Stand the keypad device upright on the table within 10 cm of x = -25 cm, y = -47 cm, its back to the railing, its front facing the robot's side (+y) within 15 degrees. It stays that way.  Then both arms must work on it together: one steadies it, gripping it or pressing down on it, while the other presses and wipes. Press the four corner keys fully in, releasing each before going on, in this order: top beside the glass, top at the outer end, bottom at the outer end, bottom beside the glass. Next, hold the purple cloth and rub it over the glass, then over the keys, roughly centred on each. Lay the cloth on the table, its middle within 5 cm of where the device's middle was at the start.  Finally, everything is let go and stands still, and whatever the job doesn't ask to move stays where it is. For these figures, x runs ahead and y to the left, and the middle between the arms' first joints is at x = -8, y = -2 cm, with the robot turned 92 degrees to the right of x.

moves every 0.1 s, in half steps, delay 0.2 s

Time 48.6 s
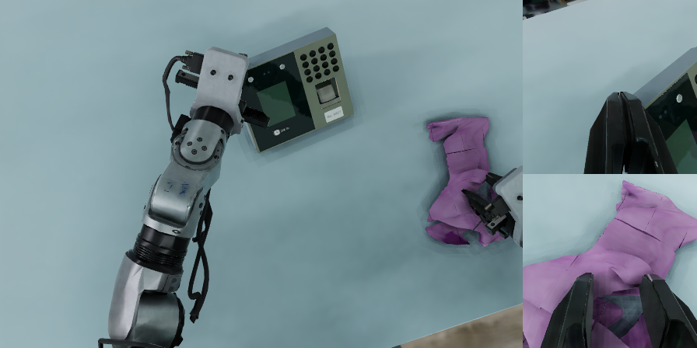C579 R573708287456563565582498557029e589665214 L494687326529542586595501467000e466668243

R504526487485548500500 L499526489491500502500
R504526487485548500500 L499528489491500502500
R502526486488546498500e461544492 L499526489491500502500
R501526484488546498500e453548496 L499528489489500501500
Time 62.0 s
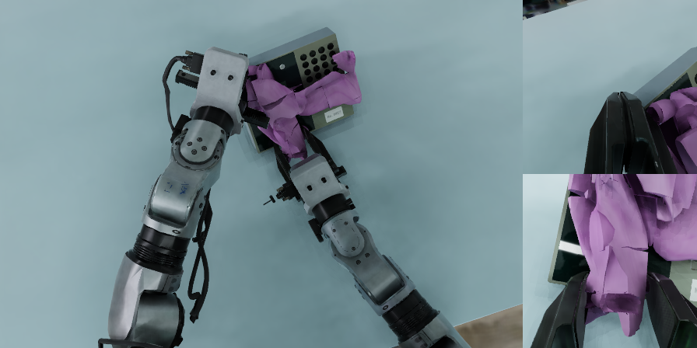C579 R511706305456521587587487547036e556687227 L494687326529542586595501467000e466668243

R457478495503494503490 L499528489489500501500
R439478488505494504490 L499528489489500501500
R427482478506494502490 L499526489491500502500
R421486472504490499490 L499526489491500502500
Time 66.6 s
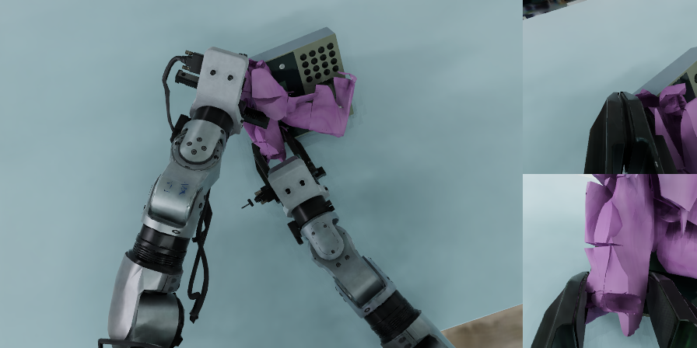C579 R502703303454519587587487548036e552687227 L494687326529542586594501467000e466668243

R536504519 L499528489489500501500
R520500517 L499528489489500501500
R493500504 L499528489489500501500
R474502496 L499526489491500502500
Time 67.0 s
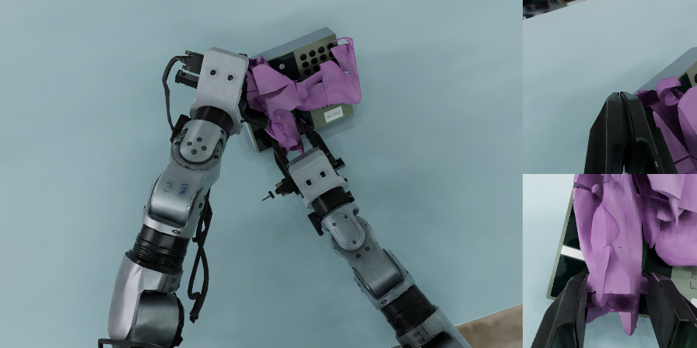C579 R508703306454518587586486549036e555687228 L494687326529542586594501467000e466668243

R497498510 L499526489491500502500
R526490525 L499526489491500502500
R549484538 L499528489489500501500
R558480545 L499528489489500501500
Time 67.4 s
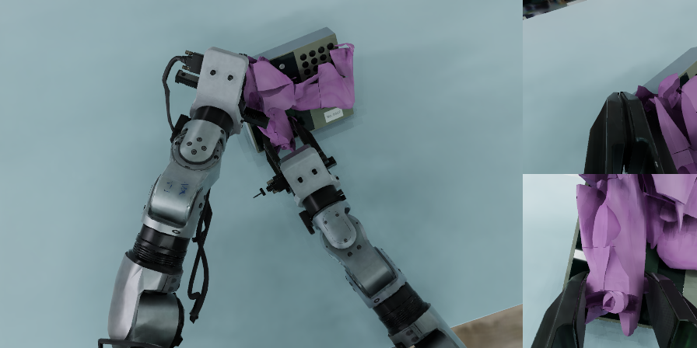C579 R506702307453519586586487549036e554687230 L494687326529542586594501467000e466668243

R558480545 L499528489489500501500
R560484543495504503490 L499526489491500502500
R529494521495504503490 L499526489491500502500
R496506501495504503490 L499526489491500502500
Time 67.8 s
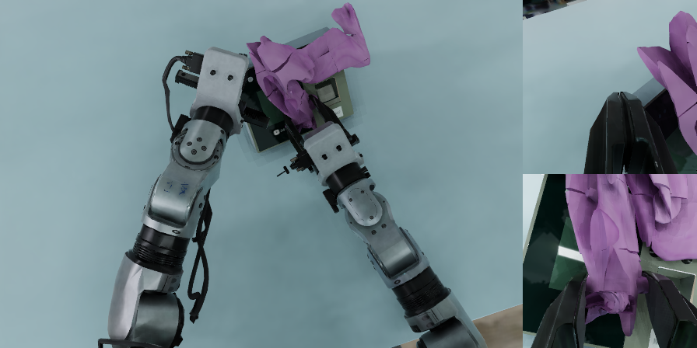C579 R514697314453518586586487550036e557686233 L494687326529542586594501467000e466668243

R492514491496504501490 L499528489489500501500
R500516492 L499528489489500501500
R527514502 L499528489489500501500
R545514511 L499526489491500502500
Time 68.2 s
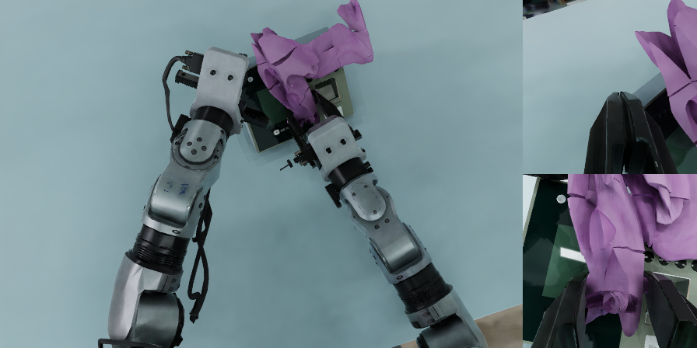C579 R512697314453519586586489550036e557686234 L494687326529542586594501467000e466668243

R558512522497504497490 L499526489491500502500
R563510527496506499490 L499526489491500502500
R546504522496506501490 L499528489489500501500
R528500519496506501490 L499528489489500501500
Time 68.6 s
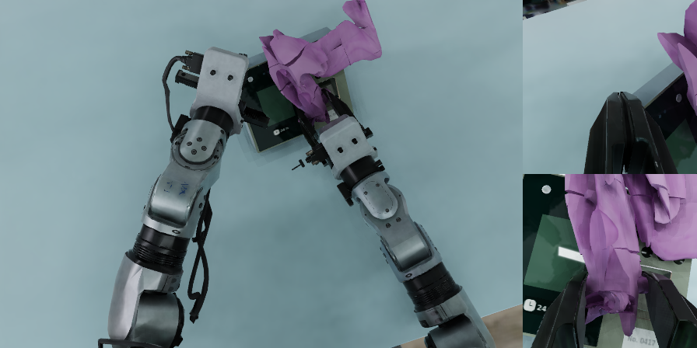C579 R517698315452518586585487550036e559685234 L494687326529542586594501467000e466668243

R500498508496506501490 L499528489489500501500
R481500501496506501490 L499526489491500502500
R467504490 L499526489491500502500
R463508485 L499526489491500502500
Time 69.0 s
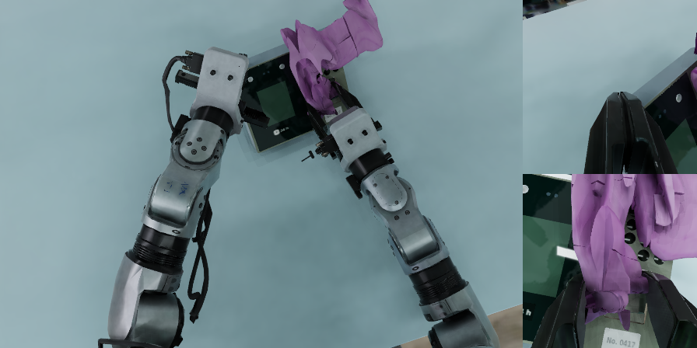C579 R519697317453518586586488549036e560685235 L494687326529542586594501467000e466668243

R483512487 L499528489489500501500
R500514492 L499528489489500501500
R529516502 L499528489489500501500
R545514510 L499528489491500502500
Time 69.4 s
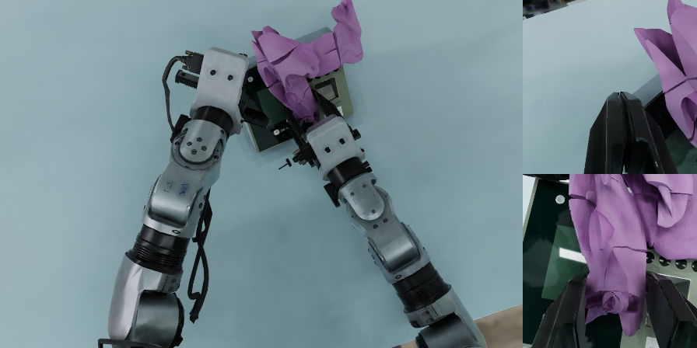C579 R512698314453518586586489549036e557686234 L494687326529542586594501467000e466668243

R559512520 L499526489491500502500
R563508525496504499490 L499526489491500502500
R545506524496504501490 L499528489489500501500
R527500521496506501490e496498507 L499528489489500501500
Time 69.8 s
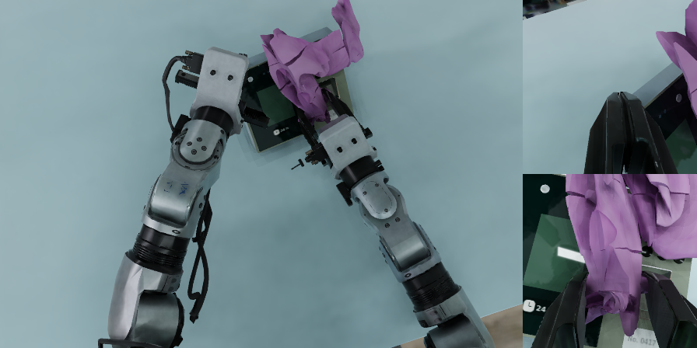C579 R518698316452518586586487550036e559685234 L494687326529542586594501467000e466668243

R498500508496506501490e482504503 L499528489489500501500
R484502499496506499490 L499526489491500502500
R489480488 L499526489491500502500
R499458481 L499526489491500502500
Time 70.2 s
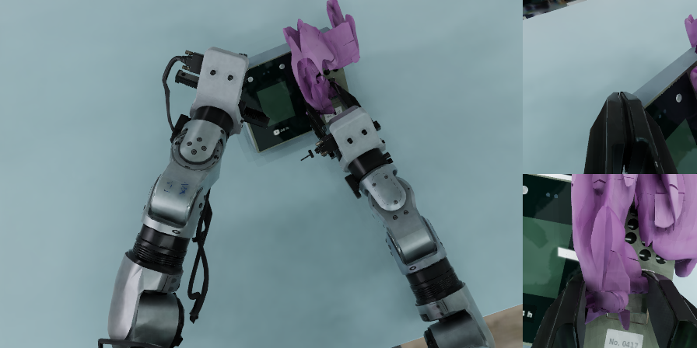C579 R518698317454519587587489548036e559685234 L494687326529542586594501467000e466668243

R513446477 L499528489489500501500
R520444477 L499528489489500501500
R517466486 L499528489489500501500
R516488496 L499528489491500502500
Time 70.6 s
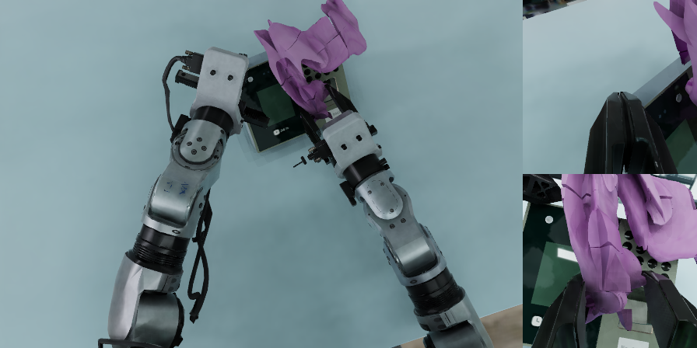C579 R517688313453518586586488550036e559685233 L494687326529542586594501467000e466668243

R514506502496504499490 L499526489491500502500
R515508505 L499526489491500502500
R513508504 L499528489489500501500
R511506503 L499528489489500501500
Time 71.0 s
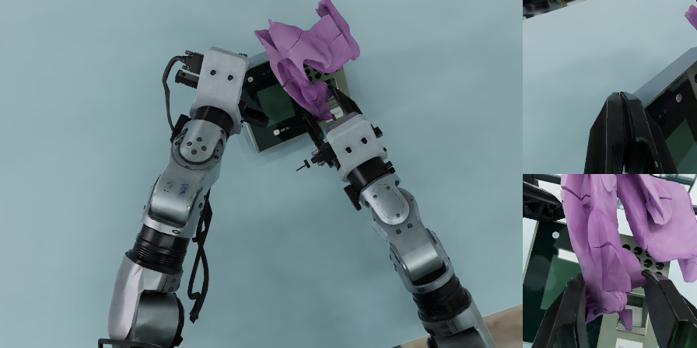C579 R517686312453518586586488549036e560685233 L494687326529542586594501467000e466668243

R508506502 L499528489489500501500
R504504501 L499526489491500502500
L499526489491500502500
L499526489491500502500
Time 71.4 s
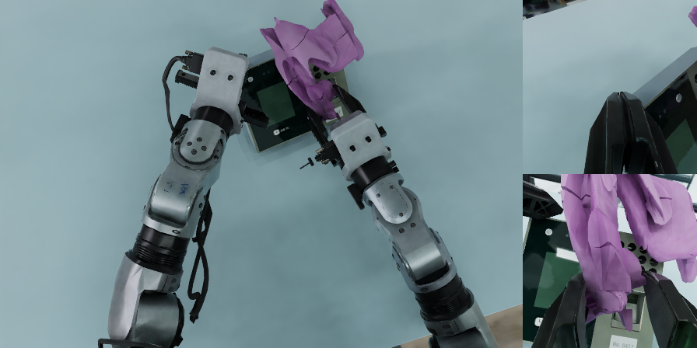C579 R519686312454519587587488548036e560685233 L494687326529542586594501467000e466668243

L499528489489500501500
L499528489489500501500
L499528489489500501500
L499526489491500502500
L499514489491500502500
L499502489491500502500
L499494489489500501500
L498484491492500498500
L499478496
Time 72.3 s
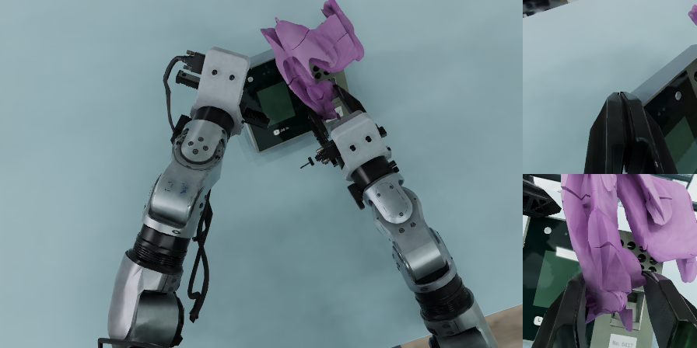C579 R519687313454519587587488548036e560685233 L494687325529545585594502467000e466667243

L491472495
L481468494503496497500
L476460495505494497500
L480458496507494496500
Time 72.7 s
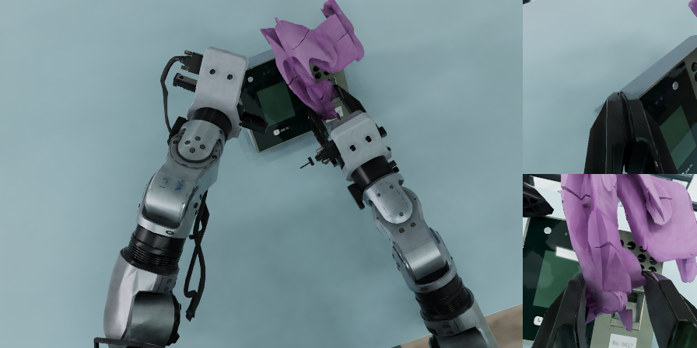C579 R519687313454519587587488548036e560685233 L492687323527550582595501468000e464666243

L478458496507494496500
L480460496507496496500
L480464496506496495500
L477466493506494495500
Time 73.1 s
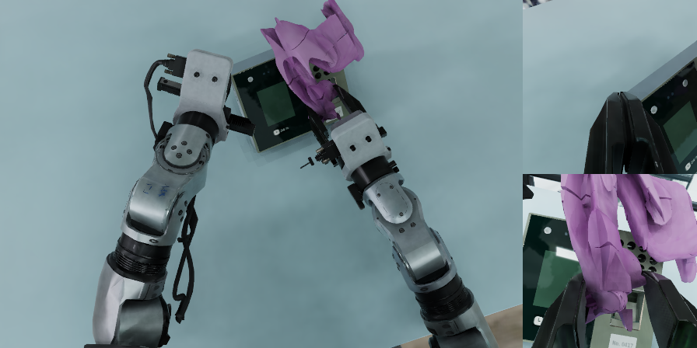C579 R519687313454519587587488548036e560685233 L488683321524549583596501471000e461666242

L475466492506494495500
L473464492507494496500
L473464494507494496500
L473466494507492496500
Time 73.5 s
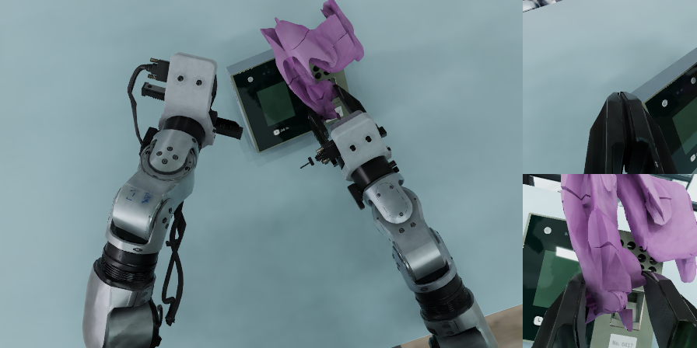C579 R519687313454519587587488548036e560685233 L484681320522550584597501474000e459666241

L482470497507494496500
L482470497507496496500
L478468496507494496500
L473466494505494497500
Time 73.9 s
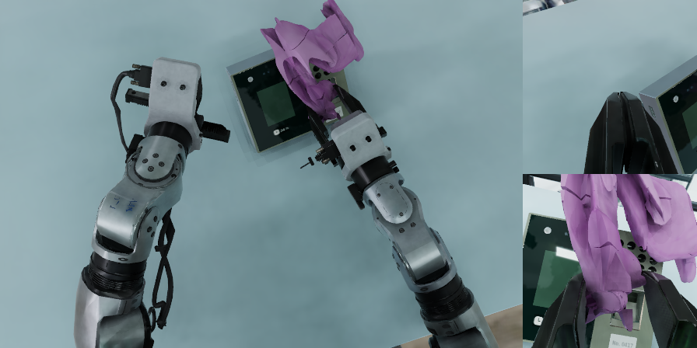C579 R519687313454519587587488548036e560685233 L479679318518549585598501478000e457666239

L473466494506494495500
L473466494505494497500
L476464495509494497500
L479470494507494498500e497502497
